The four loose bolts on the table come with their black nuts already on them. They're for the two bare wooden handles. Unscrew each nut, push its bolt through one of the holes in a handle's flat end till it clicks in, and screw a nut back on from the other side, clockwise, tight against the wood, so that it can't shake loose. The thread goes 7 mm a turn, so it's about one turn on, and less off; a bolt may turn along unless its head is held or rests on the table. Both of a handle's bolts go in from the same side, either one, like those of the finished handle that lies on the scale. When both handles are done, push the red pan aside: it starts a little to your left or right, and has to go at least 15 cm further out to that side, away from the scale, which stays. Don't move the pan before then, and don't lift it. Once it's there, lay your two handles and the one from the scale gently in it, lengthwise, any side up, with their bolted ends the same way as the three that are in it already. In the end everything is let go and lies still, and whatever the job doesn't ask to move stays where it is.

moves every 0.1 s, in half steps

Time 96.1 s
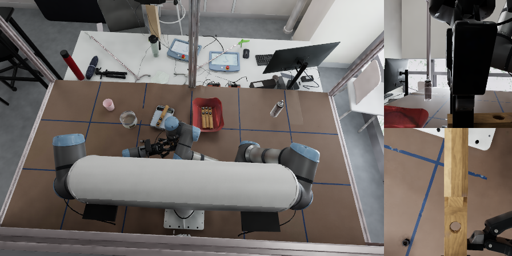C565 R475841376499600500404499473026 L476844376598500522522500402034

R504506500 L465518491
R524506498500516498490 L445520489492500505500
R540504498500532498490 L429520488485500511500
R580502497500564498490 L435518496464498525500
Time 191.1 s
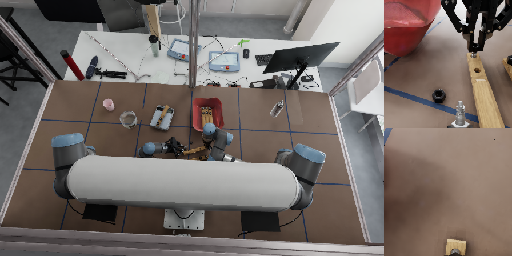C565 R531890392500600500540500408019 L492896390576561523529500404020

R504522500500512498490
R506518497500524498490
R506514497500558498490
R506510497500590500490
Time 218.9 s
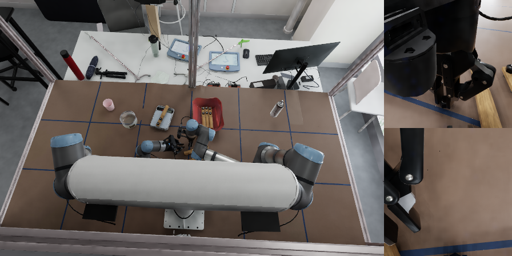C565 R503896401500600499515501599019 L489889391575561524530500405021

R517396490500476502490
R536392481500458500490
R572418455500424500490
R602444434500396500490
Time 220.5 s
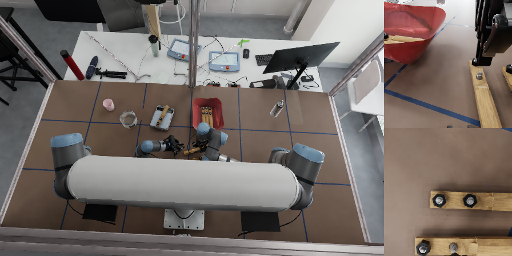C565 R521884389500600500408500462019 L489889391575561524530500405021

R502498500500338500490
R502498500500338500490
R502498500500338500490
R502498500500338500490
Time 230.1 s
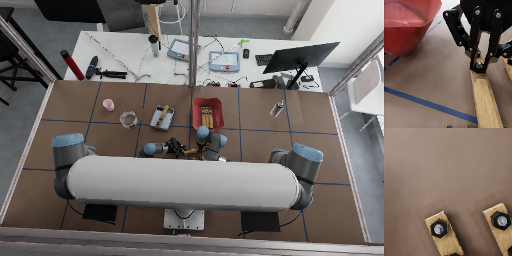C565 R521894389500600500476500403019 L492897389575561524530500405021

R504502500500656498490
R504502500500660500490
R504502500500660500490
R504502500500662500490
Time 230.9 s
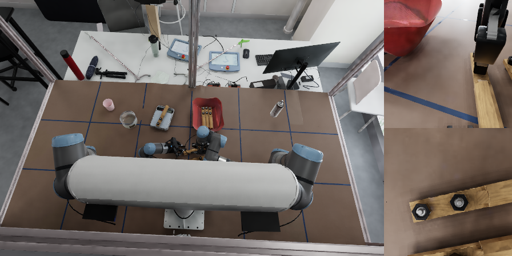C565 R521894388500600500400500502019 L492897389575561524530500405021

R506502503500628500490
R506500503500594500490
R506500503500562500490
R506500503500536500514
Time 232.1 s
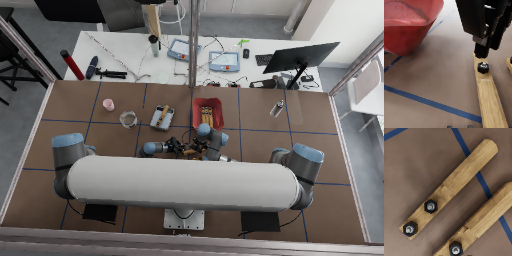C565 R521883388500600500414501550032 L492897391575562523530500405021

R486356539499516508500 L498498504
R465394583497536514500 L498484504500500500521
R449428623496554522500 L500468502500500500521
R431456663495572529540 L500426502500500500521
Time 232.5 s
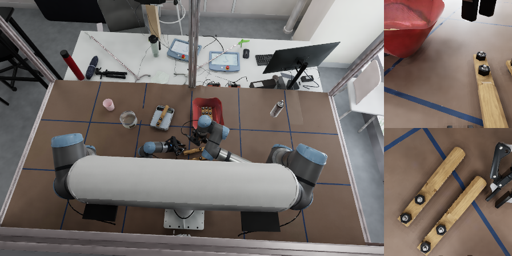C565 R517869396495600499421497561032 L492895391575561523530500405025

R419476694491586535540 L498390500500500500521
R411484713485594537540 L489370513509508509513
R408490723482598540540 L480360526516516517500
R408490727478598540540 L459388558533538535500
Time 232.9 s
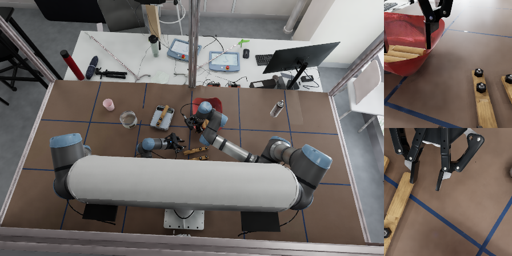C565 R507868420480598499451491587063 L491881393574563523527504404042

R408490725474596541533 L440418586549558552500
R420492700473584537518 L420450616562582567500
R432494675475572530517 L404474637569600578500
R453512627480552522512 L397486650570616582500
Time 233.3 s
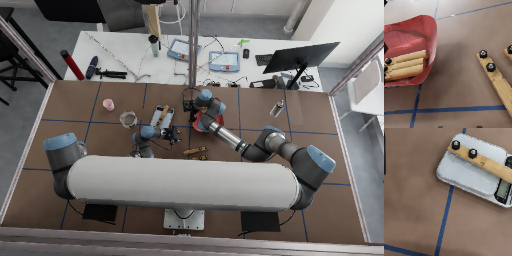C565 R496868445464593499487496599086 L483874406562576519493530405042

R470528589487534515500 L392492658566628584500
R483550554493520509500 L388494663560638583500
R493568531497510506500 L385498669554646583500
R498566518498506504500 L381498675546658582500
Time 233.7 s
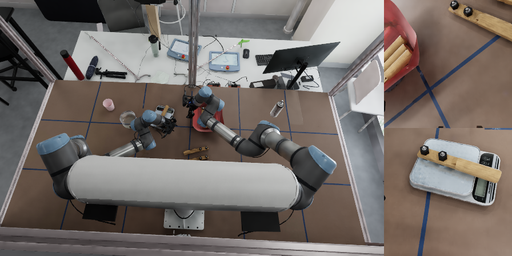C565 R493874453460592499498500600088 L472874423544589514441540430042

R499562508 L376498682538668583500
R498544502 L372498686528676582500
R498526500 L369496691519682581500
R498512500 L378498678511672573500
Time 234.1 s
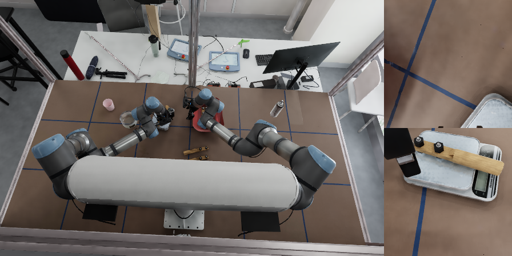C565 R493880453459591499500501600088 L461874439524597508407526473042

R498504500 L387500665502662566500
L406504635499634554500
L425510605496606543500
L444508573495578531500
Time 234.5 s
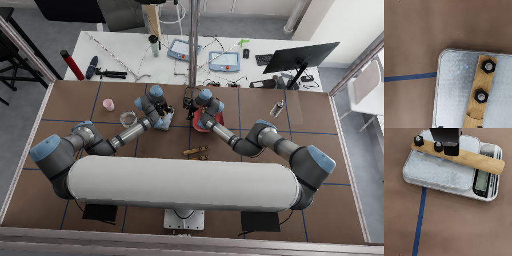C565 R493881453459591499500501600088 L451875454506600502402505521042

L464506543494548519500
L480504524497526510500
L489502511499512506500
L495500507500506502500
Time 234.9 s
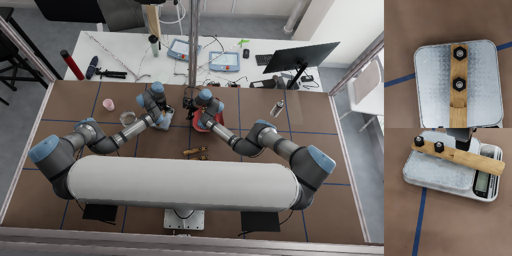C565 R493880453459591499499501600088 L448876457500600500407500536042

L496500502
hold
hold
hold
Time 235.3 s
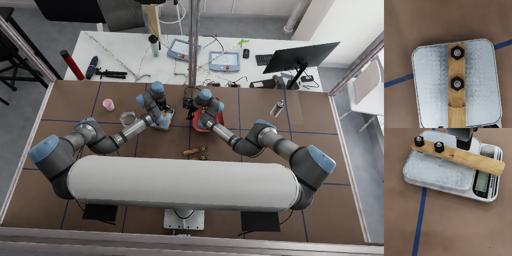C565 R493880453459591499499501600088 L448876458500600500407500537042

hold
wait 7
R504500502
R508500501
R522500500
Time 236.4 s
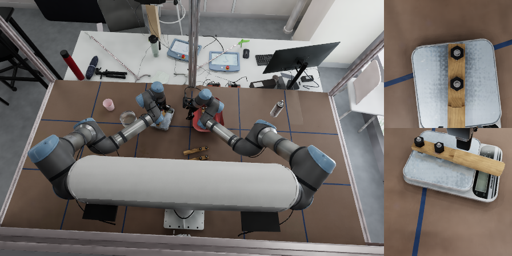C565 R493880453459591499499501600088 L448876458500600500407500536042

R534500501
R554502501
R568502502
R585502502
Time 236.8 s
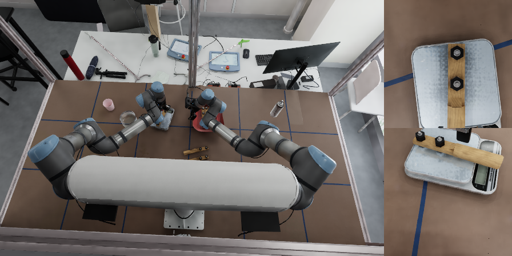C565 R498880453459591499499500600088 L448876458500600500407500537042

R599500503
R611502502
R619502503
R623500503
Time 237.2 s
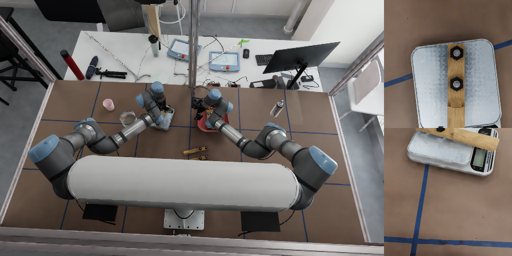C565 R510880454459591499499500600088 L448876458500600500407500537042

R625500503
R625500503
R625500501
R625502501
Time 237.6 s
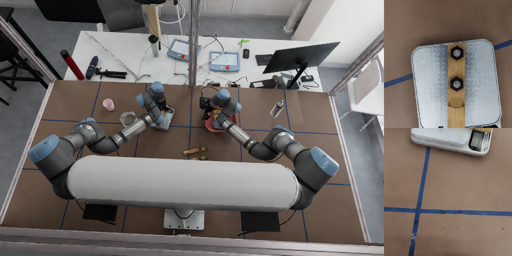C565 R525880454459591499499500600088 L448876458500600500407500537042

R623502501
R611502502
R600500501
R578500501
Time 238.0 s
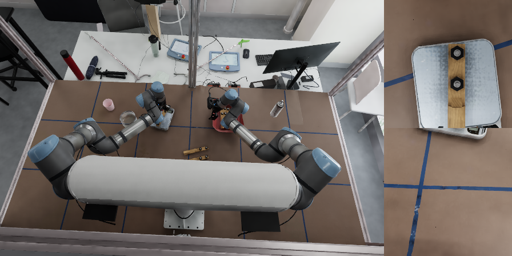C565 R538880454459591499499501600088 L448876458500600500407500537042

R560500501
R538500501
R524500502
R514500501
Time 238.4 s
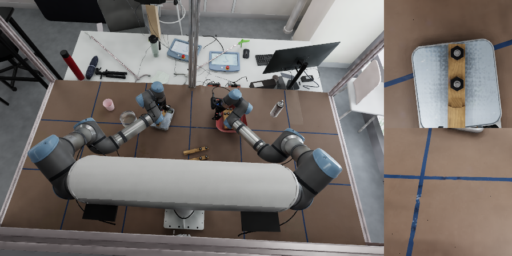C565 R543880454459591499499501600088 L448876458500600500407500537042

R510500501
R506500501
R506500501
R504500502
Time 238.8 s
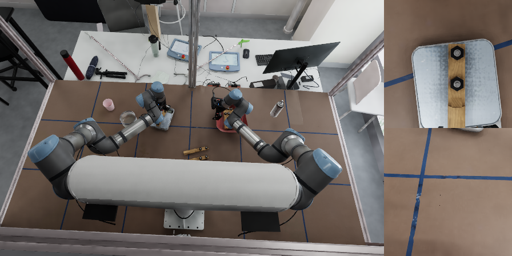C565 R543880454459591499499501600088 L448876458500600500407500537042

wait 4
R490502499
R480502498
R462488497
R444472497
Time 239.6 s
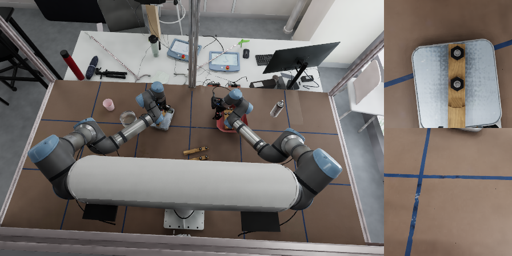C565 R543880455459591499500501600088 L448876458500600500407500537042

R440468483506486497460
R445466473512474497460
R451476446524446494460
R455486422533420489490
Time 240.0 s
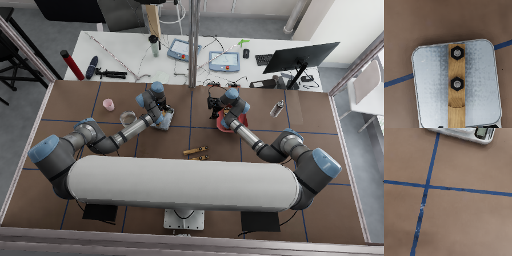C565 R537876452460592500489496599072 L448876458500600500407500537042

R454494394541394486464
R453498376547374484479
R449500362549360484493
R449500356551352481495
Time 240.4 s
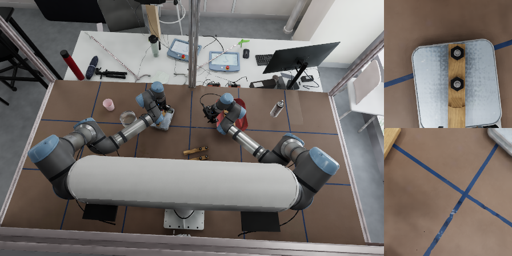C565 R531876439467594499443481580044 L448876458500600500407500537042

R448500352549348482500
R448500350547346482500
R448500350543344482500
R448500348539342482500
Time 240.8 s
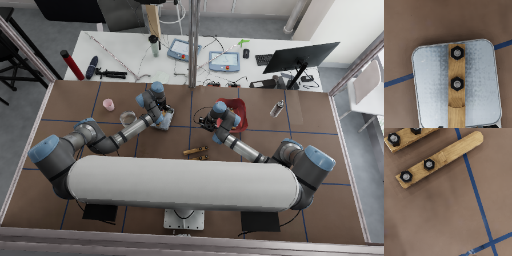C565 R525876421475597499406476525043 L448876458500600500407500537042

R448500348535342483500
R450500350532340481500
R450500350530340481500
R450500350526340482500
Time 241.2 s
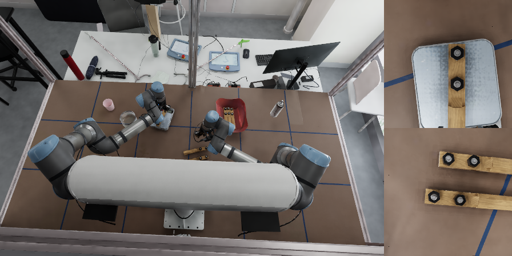C565 R520876404483599499410484458043 L448876458500600500407500537042

R450498350522338482500
R450498350520338482500
R450498350516338482500
R448498350514338483500
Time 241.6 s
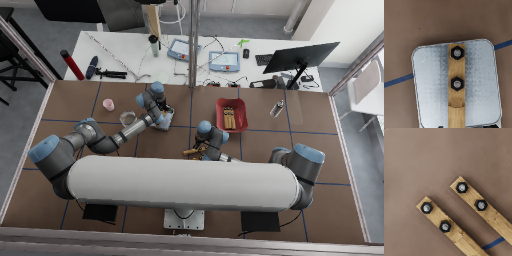C565 R514876386491600500456496410043 L448876458500600500407500537042

R449510360510350483500
R452524372507360483500
R463540399505390488500
R471554422501418490500
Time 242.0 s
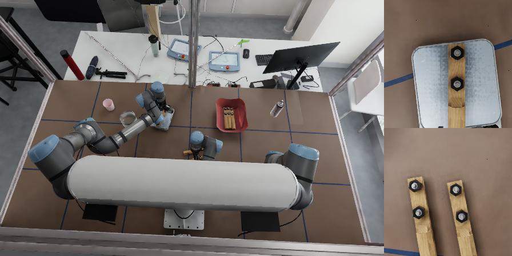C565 R509879371498600500513501401043 L448876458500600500407500537042

R479544450501448494500
R487532469500470496500
R490518481500484500500
R493508489500492500500
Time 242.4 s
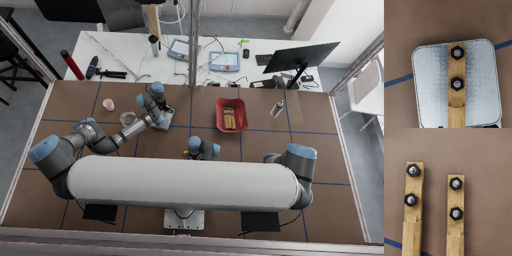C565 R508883367501600500529500404043 L448876458500600500407500537042

R493504493
R495502494
R498500496
R498500496
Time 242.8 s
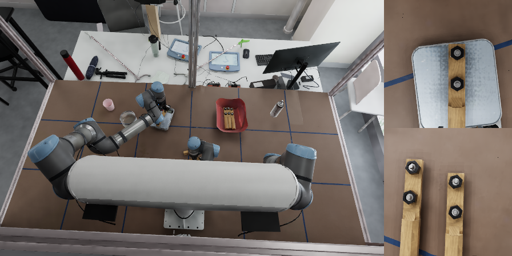C565 R507884366501600500530500405043 L448876458500600500407500537042

hold
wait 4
R509506505500504500500
R517514509500508500500
R517538509500506500500 L500502498
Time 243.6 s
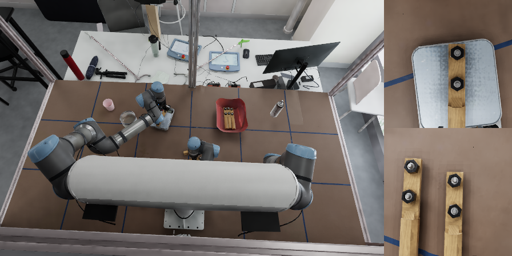C565 R507884366500600501529500404043 L448876458500600500407500537042

R517560509 L497504494
R515572507 L497520492
R511578505 L495536488
R508566501 L495558490
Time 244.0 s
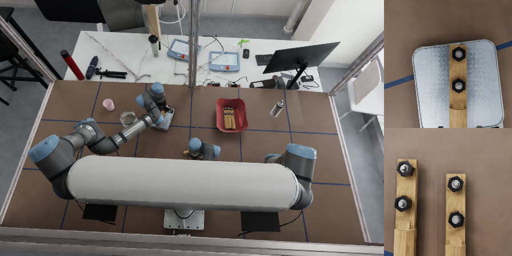C565 R509891367500600501528501404043 L448878457500600500407500537042

R506552499 L493576493
R504534500 L496574496
R504522500 L496568498
R504514500500500500460 L498548500
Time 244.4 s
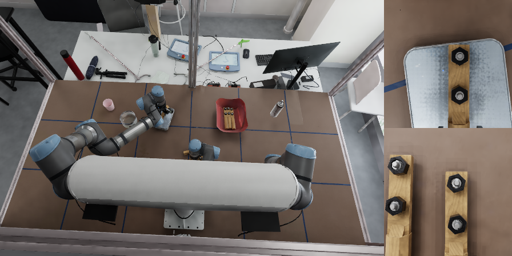C565 R509896367500600501528501404043 L447886456500600500407500537042

R504508500500500500460 L500530500
R504506500500500500460 L502516500
R504504500 L500508500
R504494500500502498467 L500504500500500500460
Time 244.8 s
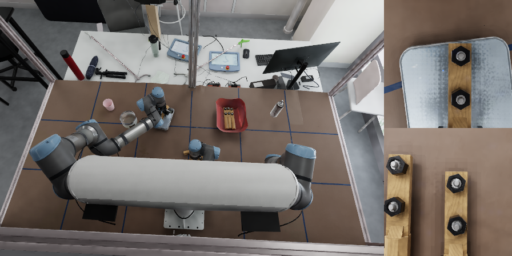C565 R509896367500600501528501404027 L447889456500600500407500537042

R504482500500502498474 L500502502500500500460
R504444500500502498474 L500502502500500500460
R502408500500500500474
R500360502 L502492500500500500467
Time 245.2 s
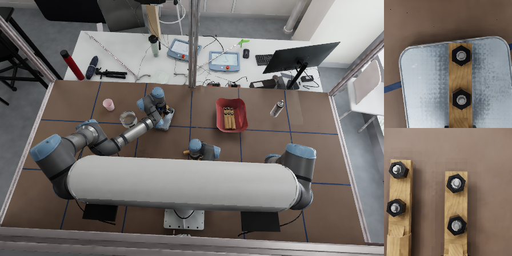C565 R510892366501600500527500404027 L447889456500600500407500537027

R498324504 L502482500500500500473
R512326517500494500490 L500450500500500500473
R527338532500488498490 L500418500500500500473
R560380567500472496490 L504410498500512500490
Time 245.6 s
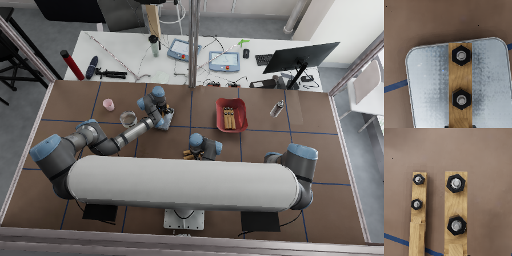C565 R511872368501600500529500404027 L448885456500600500407500537027

R587418596499458492490 L509414493498526500490
R618450630497444490490 L528436481498556500490
R638472652497434488490 L546458474500584500490
R656484669495428486490 L565474466500612500490
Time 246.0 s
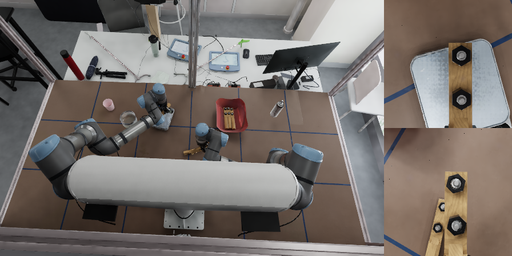C565 R523865382505600500549498413027 L451876455500600500416500555027

R665492676495424486490 L583484458500634500490
R669494681493422487490 L592494451500648500490
R669494683493422487490 L596496451500656500490
R671494683491422485490 L598496449500660500490
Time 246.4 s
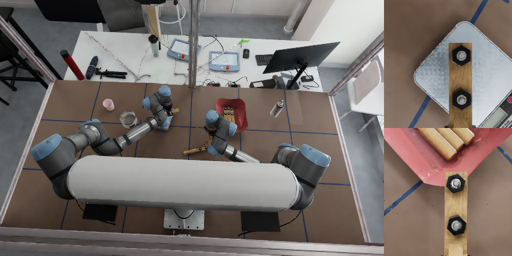C565 R543865404511599500574492433027 L461876449500600500461500592027

R671494683491422485490 L600498449500662500490
R671494683489422485490 L600496447500662500490
R670494685487422485490 L600498447500662500490
R667494684487422487490 L600498447500662500490
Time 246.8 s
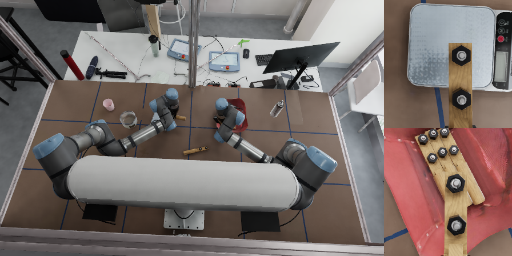C565 R564865426517598500591484461027 L473875443500600500528500596027

R665494680485424487490 L600498449500662500490
R645502657487432489490 L600498449500662500490
R625510637487442489490 L598498449500662500490
R589510600491458493490 L592498451500652500490
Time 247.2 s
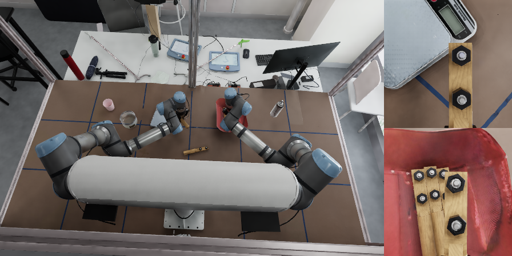C565 R581866445522597500597478490027 L485875437500600500582500557027

R560506569493472495490 L586498454500640500490
R536502541496484496490 L567498464500612500490
R520498524498492498490 L552498473500584500490
R509496513 L533500483500554500490
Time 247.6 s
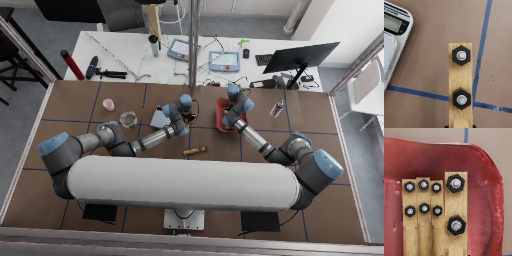C565 R587867451524597500597476499027 L494875432500600500599500510027

R505494510 L519500490500532500490
R501492506 L509500493500516500490
R501492506 L504500498500508500490
R498494504
